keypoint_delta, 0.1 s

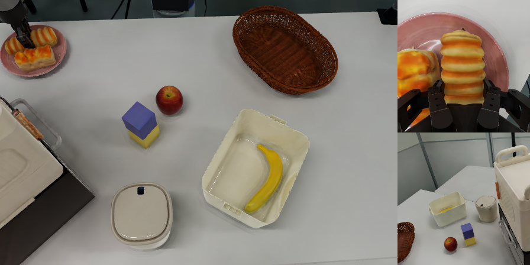R -503 826 701, 1 100 0, -36 0 93, 51. Camera 862, 2 90 43, 100 -2 0

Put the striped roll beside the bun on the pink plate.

R500500500505500487495500513
